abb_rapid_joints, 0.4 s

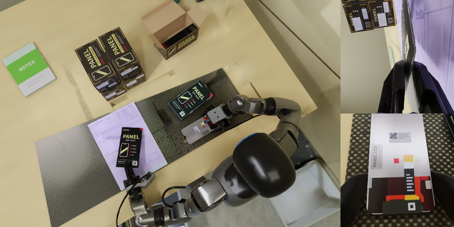R joints -33 -56 35 -34 24 45 47, 199 -36 13, 2 71 -71, 100 -4 -1, 72. L joints 0 27 67 12 68 -76 -18, 226 328 50, 95 -18 -26, -24 15 -96, 10. Camera 116 200 1013, 20 -12 -97, -52 -85 0
T_ROB_R: MoveAbsJ [-33.4,-56.0,35.3,-34.2,24.0,45.0,47.0], vmax, fine, tool0;
T_ROB_R: g_MoveTo 72.3;
T_ROB_L: MoveAbsJ [0.0,27.3,66.9,12.5,67.8,-76.1,-17.5], vmax, fine, tool0;
T_ROB_L: g_MoveTo 9.5;

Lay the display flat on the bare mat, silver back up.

T_ROB_R: MoveAbsJ [-33.6,-56.0,35.3,-33.9,24.0,44.7,47.3], vmax, fine, tool0;
T_ROB_R: g_MoveTo 81.8;
T_ROB_L: MoveAbsJ [0.2,27.1,66.8,12.1,67.3,-75.7,-18.4], vmax, fine, tool0;
T_ROB_L: g_MoveTo 54.2;
